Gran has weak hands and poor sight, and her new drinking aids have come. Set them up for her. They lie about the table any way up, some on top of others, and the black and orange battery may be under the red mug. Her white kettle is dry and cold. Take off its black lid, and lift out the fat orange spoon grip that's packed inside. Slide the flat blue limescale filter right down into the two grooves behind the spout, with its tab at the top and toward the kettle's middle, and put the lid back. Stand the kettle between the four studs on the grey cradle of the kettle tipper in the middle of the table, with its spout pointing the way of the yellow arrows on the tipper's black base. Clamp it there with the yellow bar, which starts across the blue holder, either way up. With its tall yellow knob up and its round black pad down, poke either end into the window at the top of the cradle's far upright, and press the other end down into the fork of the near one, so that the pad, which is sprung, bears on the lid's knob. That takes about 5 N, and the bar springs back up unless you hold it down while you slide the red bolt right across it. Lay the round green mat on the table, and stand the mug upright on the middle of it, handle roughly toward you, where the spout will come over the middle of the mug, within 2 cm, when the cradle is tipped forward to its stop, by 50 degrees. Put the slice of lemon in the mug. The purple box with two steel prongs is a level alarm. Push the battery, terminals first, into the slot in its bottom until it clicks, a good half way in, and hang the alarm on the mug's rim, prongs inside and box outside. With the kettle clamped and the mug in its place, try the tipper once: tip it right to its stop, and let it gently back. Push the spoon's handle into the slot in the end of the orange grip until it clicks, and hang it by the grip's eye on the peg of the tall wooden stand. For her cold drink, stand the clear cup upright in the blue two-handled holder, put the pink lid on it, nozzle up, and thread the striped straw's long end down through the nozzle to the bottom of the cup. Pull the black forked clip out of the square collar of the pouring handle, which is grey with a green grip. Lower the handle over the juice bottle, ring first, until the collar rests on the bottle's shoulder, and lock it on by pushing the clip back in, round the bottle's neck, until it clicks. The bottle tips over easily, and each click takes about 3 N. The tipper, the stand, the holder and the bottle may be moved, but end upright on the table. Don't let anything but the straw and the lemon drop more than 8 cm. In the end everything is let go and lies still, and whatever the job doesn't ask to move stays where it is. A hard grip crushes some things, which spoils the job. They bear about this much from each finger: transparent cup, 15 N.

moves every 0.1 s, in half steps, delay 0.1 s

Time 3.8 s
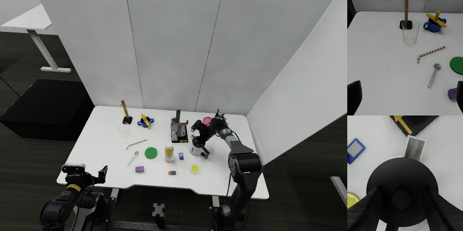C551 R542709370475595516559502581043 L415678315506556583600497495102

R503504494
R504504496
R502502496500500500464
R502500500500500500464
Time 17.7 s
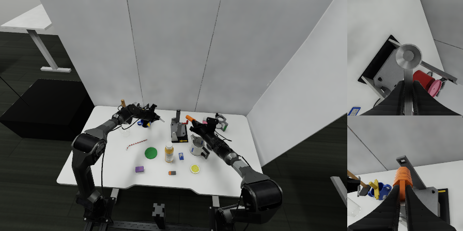C551 R528673378456526586582551527005 L482688398559569542540430560008

R408498460505466540496 L537454485503496490493
R423504493502478524496 L519458490506500495493
R454502504501490512496 L504462498508500497493
R476492504505496508496 L500462500508502497493
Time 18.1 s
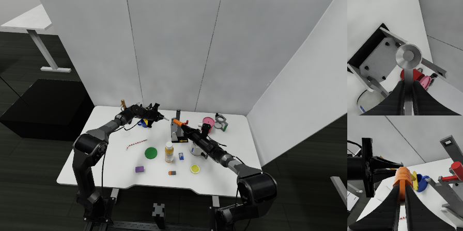C551 R514674373438514577565565541005 L487686397561567542533430564008

R488486499506498505496 L502460500510502497493
R492484497506498505496 L502462498510502497493
R492486497504498504496 L502468500508502497493
R492488497504496504496 L502480500
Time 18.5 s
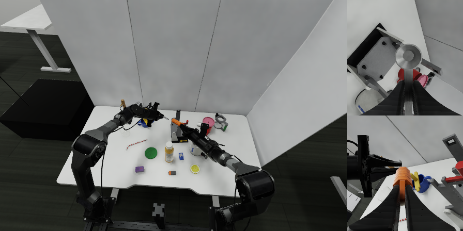C551 R513674373437513577564565541005 L487683397561566544533429562008

R494490497 L502490500
R496492498 L502494500
R498496498 L502496500
hold
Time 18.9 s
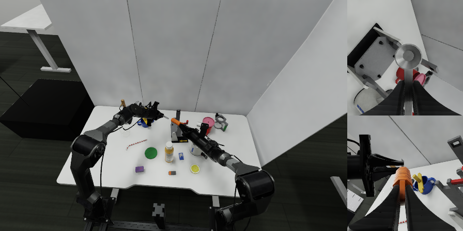C551 R512673373436510576562566543005 L487681397561565545533428561008

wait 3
L512496497504502498493
L522490494505502494493
L527490488506502495493
L525494482
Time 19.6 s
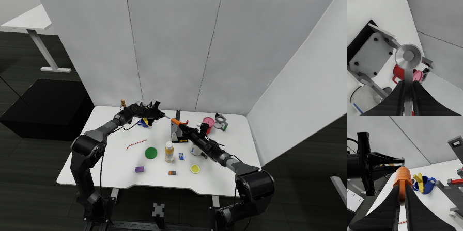C551 R512673373436510576562566543005 L490679396564562545532425558008

L513504485
L503510492
L496512496
L496512496
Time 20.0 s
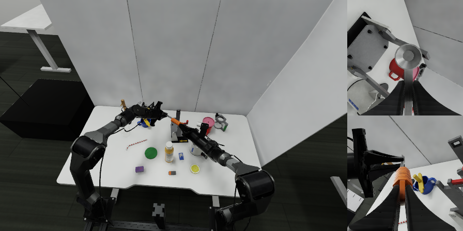C551 R512673373436510576562566543005 L493677395565561546531424557008

L496514496
L496514498
L496510498
L496506500
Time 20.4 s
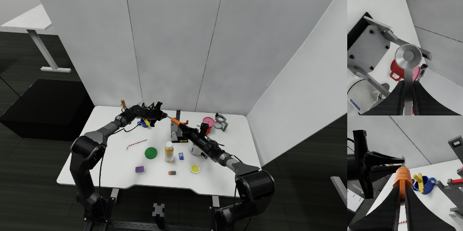C551 R512673373436510576562566543005 L493678394564562546531424558008

L498504500
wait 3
L504500498
L505498494
L509498491
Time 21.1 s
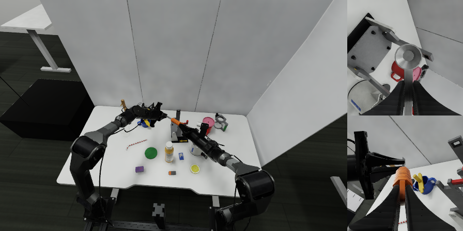C551 R512673373436510576562566543005 L492679394564562546531425558008

L509496489
L509494489
L513494487
L509496491
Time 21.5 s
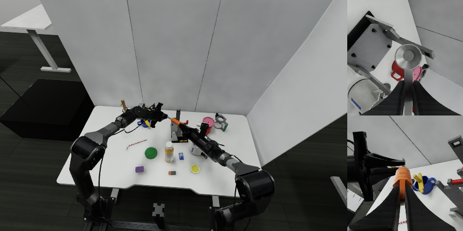C551 R512673373436510576562566543005 L494679393563562546531425558008

L506498495
hold
hold
L493500507
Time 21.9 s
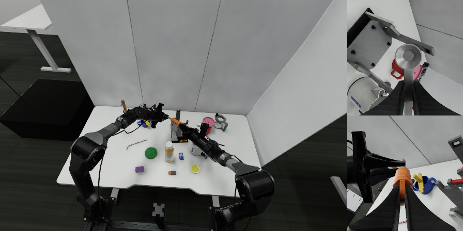C551 R512673373436510576562566543005 L494679392564562546532425558008

L483504516
L480506520
L478508520
L485508515
L491508511
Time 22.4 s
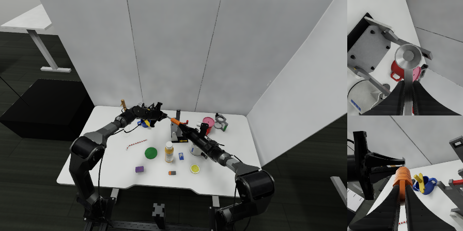C551 R512672373436510576562566543005 L492678394564561547532424557008

L498508504
L500506504
L504502498
L505498494
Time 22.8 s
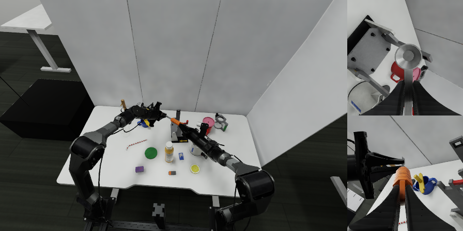C551 R512672373436510576562566543005 L491678394564562547532424557008

L505498494
L502498496
hold
L502498498
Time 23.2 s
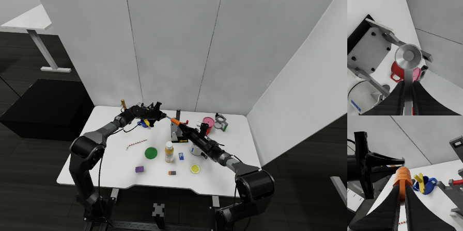C551 R512672373436510576562566543005 L491679394563562546531425558008

L502498496
L502498496
hold
hold
hold
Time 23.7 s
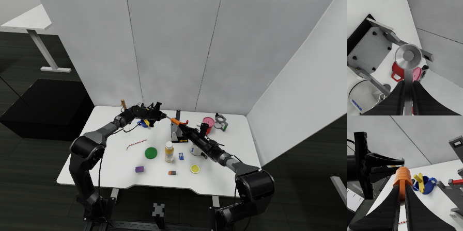C551 R512673373436510576562566543005 L491679394563562546531425558008

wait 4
L502498502500500498493
L502500502498502496493
hold
hold
L502504500
